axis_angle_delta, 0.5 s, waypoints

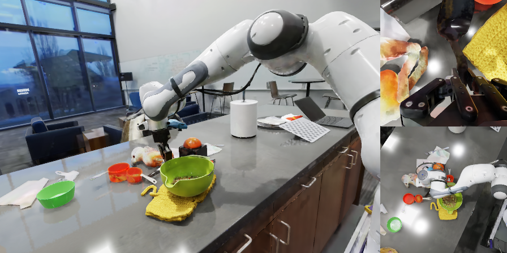R 678 71 44, -10 -9 -99, -95 31 7, 19. Camera 27 482 412, 74 -62 -26, -65 -75 -7

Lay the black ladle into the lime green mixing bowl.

position: -0.4 0.5 11.7; rotation: 0.97 -0.18 -0.17 1.6; gripper: 0.0
